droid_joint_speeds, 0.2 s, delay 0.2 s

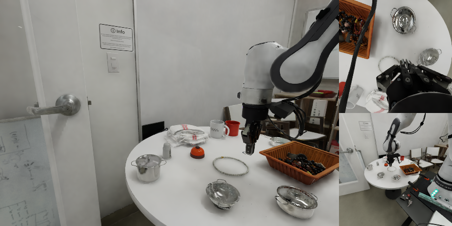R joints 5 27 0 -125 0 151 11, 555 46 136, -1 0 -100, 11 99 -1, 7. Camera 430 639 403, 61 -75 -25, -78 -63 1

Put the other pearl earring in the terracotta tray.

[-0.14, -0.27, -0.05, -0.36, 0.01, 0.09, -0.20, 1.00]
